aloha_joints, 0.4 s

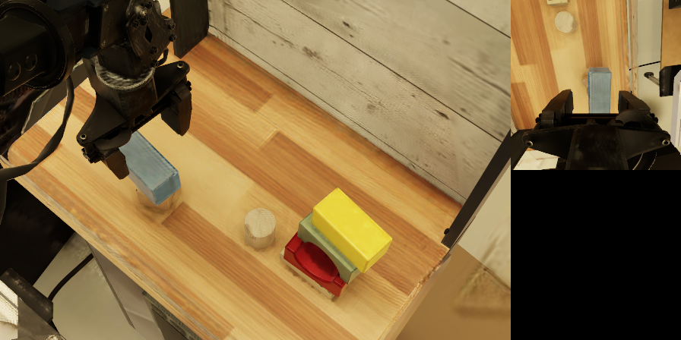R joints 15 -7 35 1 63 -69, 232 64 118, -2 -1 -100, -99 12 2, 52. Camera 66 -189 615, 36 30 -89, 64 -77 0
[0.263, -0.120, 0.608, 0.018, 1.101, -1.197, 1.00]

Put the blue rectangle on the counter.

[0.273, -0.134, 0.627, 0.021, 1.077, -1.186, 1.00]
